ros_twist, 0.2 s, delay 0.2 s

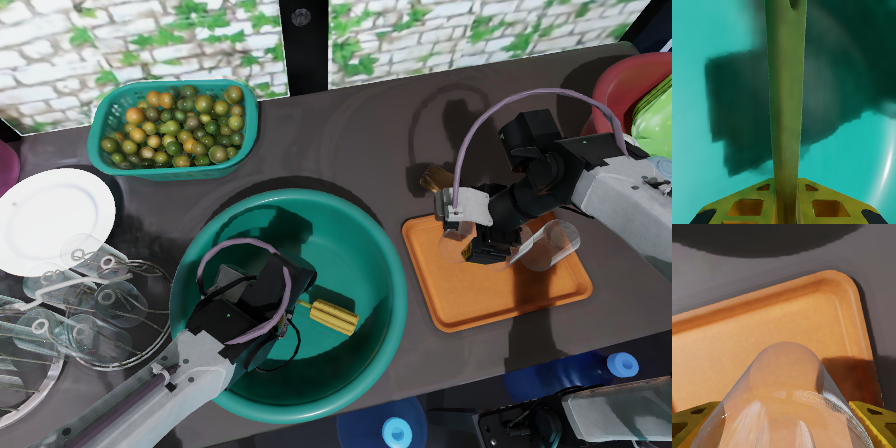R 312 -264 112, 11 31 -94, 97 -25 3, 61. L 295 64 56, 47 -12 -87, 72 -51 46, 6. Camera 103 9 700, 42 -9 -90, -21 -98 0

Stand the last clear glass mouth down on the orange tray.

right_twist: {linear: {x: -0.002, y: -0.001, z: -0.028}, angular: {x: 0.01, y: -0.01, z: 0.01}}
right_gripper: {position: 0.050}
left_twist: {linear: {x: 0.002, y: 0.002, z: -0.015}, angular: {x: 0.01, y: 0.01, z: 0.01}}
left_gripper: {position: 0.000}
